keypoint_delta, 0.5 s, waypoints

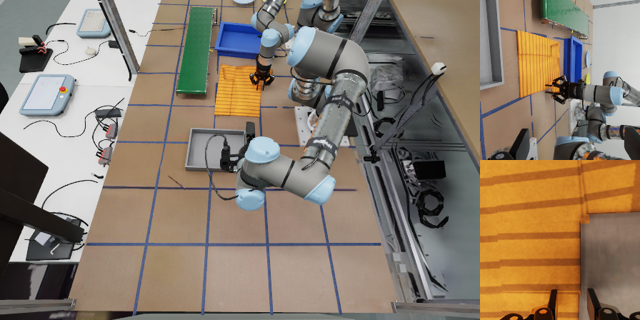R 157 1007 1042, -1 100 -1, 100 1 -5, 31. L 60 716 515, 0 34 94, 0 -94 34, 88. Camera 1027, 4 87 49, 100 -4 0

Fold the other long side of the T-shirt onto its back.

R502510501505500500496500501 L500500500500500500500500500
